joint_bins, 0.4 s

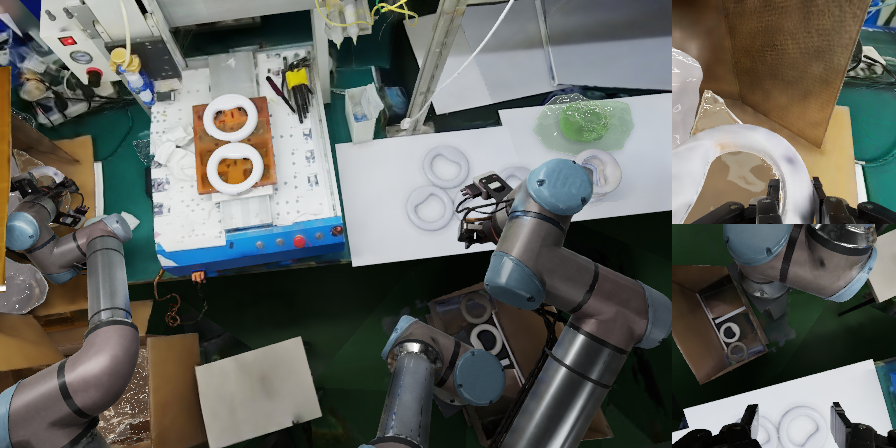R joints 34 -126 105 -69 -90 -18, 234 -412 377, 0 1 -100, 61 80 0, 60. L joints 89 -30 59 -164 -96 -175, 966 388 63, 68 -12 -72, -16 -99 2, 27. Camera 197 -60 1220, 24 -14 -96, -49 -87 0

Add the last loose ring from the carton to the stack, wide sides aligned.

140 101 135 148 128 109 174 128 128 128 128 128 128 0
